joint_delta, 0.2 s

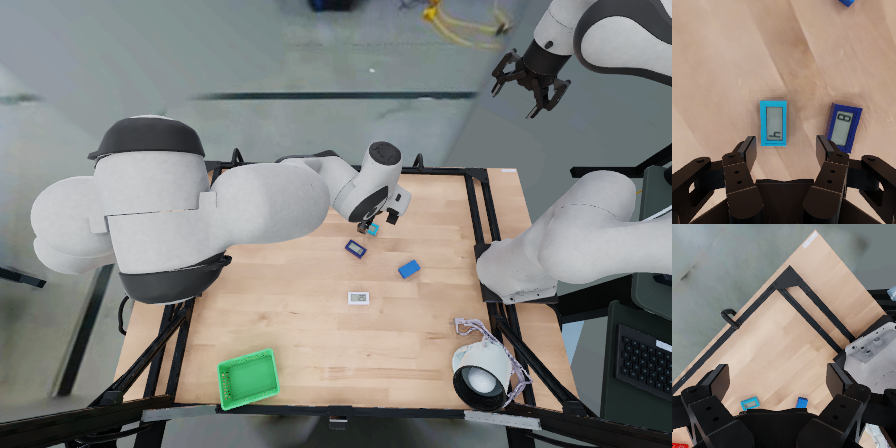R joints -37 -53 -27 -149 -22 99 38, 296 -375 397, 0 0 -100, -70 -71 0, 85. L joints -37 39 50 -123 -48 139 26, 139 -74 82, 0 0 -100, -91 41 0, 55. Camera -258 30 930, 41 -1 -91, 2 -100 2

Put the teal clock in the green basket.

L528522487530496491508500
